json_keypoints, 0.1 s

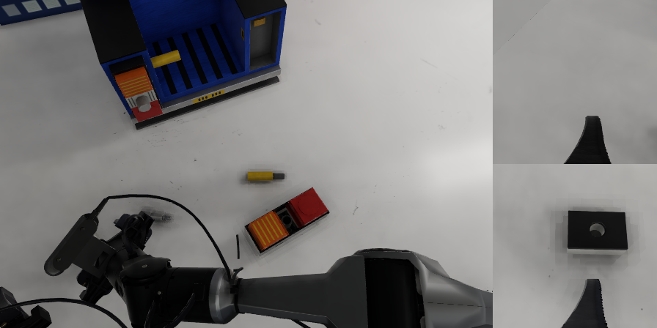R 253 257 52, 50 42 -76, 69 -72 5, 66. L 173 382 166, 76 39 -52, 45 -89 -1, 57. Camera 91 66 683, 36 -9 -93, -24 -97 0
{"right": {"points": [193.2, 206.4, 143.2, 223.4, 288.2, 50.3, 282.7, 226.5, 54.7]}, "left": {"points": [82.1, 335.5, 228.6, 190.5, 347.5, 165.6, 156.2, 416.3, 166.5]}}

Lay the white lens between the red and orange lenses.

{"right": {"points": [184.0, 217.2, 150.2, 216.0, 304.3, 62.8, 275.3, 241.7, 64.6]}, "left": {"points": [82.0, 335.5, 228.7, 190.5, 347.4, 165.8, 156.1, 416.3, 166.7]}}
